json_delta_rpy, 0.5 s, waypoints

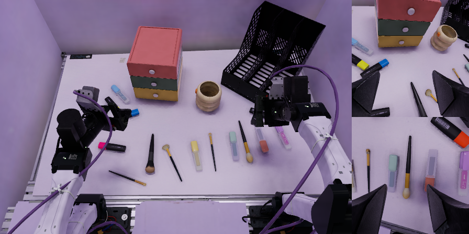R 288 -255 153, 57 26 -78, 16 -97 -20, 62. L 292 226 233, 90 -40 -17, -34 -90 27, 82. Camera -184 20 942, 53 2 -85, -1 -100 -3

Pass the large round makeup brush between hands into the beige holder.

{"right": {"position": {"x": 12.4, "y": 22.0, "z": -60.6}, "rotation": {"roll": -19.2, "pitch": 35.6, "yaw": -6.6}, "grip": 0.48}, "left": {"position": {"x": 0.0, "y": 0.0, "z": 0.1}}}
